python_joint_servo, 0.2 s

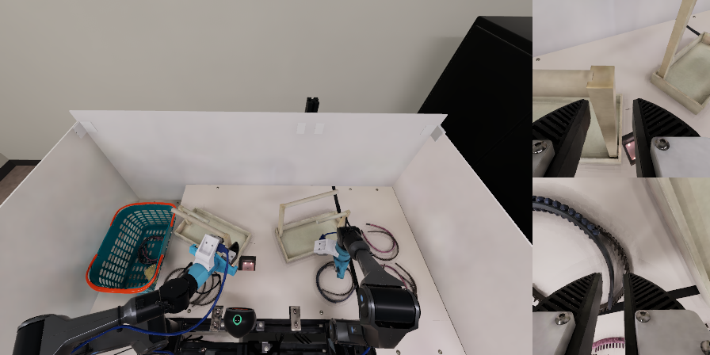R joints -4 87 -44 -8 53 -73, 229 -328 39, -2 -12 -99, 97 -25 1, 19. L joints -66 57 -32 65 36 -83, 242 89 198, 77 -38 -51, -44 -90 0, 38. Camera -61 -38 923, 64 0 -77, 1 -100 1
right.servo_j([-0.070, 1.513, -0.771, -0.147, 0.929, -1.275])
right.gripper.move(0.019)
left.servo_j([-1.150, 1.003, -0.551, 1.139, 0.624, -1.443])
left.gripper.move(0.038)

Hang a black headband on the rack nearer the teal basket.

right.servo_j([-0.062, 1.548, -0.719, -0.180, 0.849, -1.237])
right.gripper.move(0.018)
left.servo_j([-1.166, 1.002, -0.545, 1.160, 0.635, -1.476])
left.gripper.move(0.037)
